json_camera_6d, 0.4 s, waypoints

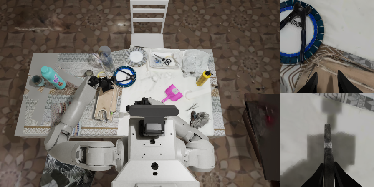R -34 130 1363, -38 35 85, -19 -93 30, 15. L -211 -54 1385, 51 13 85, 27 91 -30, 30. Camera 1409, 1 -34 -94
{"right": {"position": [-0.034, 0.130, 1.363], "rotation": [-0.904, 0.049, -0.425, -0.192, -0.934, 0.301], "gripper": 0.015}, "left": {"position": [-0.211, -0.054, 1.385], "rotation": [0.814, -0.384, -0.436, 0.270, 0.914, -0.302], "gripper": 0.030}}

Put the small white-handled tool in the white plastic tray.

{"right": {"position": [0.028, -0.011, 1.395], "rotation": [-0.924, -0.153, -0.350, 0.031, -0.943, 0.330], "gripper": 0.000}, "left": {"position": [-0.211, -0.054, 1.385], "rotation": [0.814, -0.384, -0.436, 0.270, 0.914, -0.301], "gripper": 0.031}}
